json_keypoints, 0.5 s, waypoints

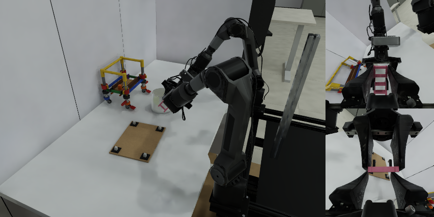R 300 16 100, 19 95 -27, 80 1 60, 57. L 270 6 149, 26 -90 -35, -80 0 -60, 37. Camera -31 842 643, 34 -77 -55, -91 -41 0
{"right": {"points": [277.9, -97.8, 132.4, 269.5, 15.2, 77.1, 331.3, 16.0, 123.5]}, "left": {"points": [238.8, 114.3, 191.2, 247.3, 6.4, 131.9, 293.0, 6.3, 166.3]}}

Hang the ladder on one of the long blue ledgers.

{"right": {"points": [284.5, -81.8, 130.8, 277.8, 31.3, 75.3, 339.5, 31.4, 122.5]}, "left": {"points": [238.8, 114.2, 191.3, 249.8, 6.3, 134.0, 290.5, 6.2, 164.6]}}
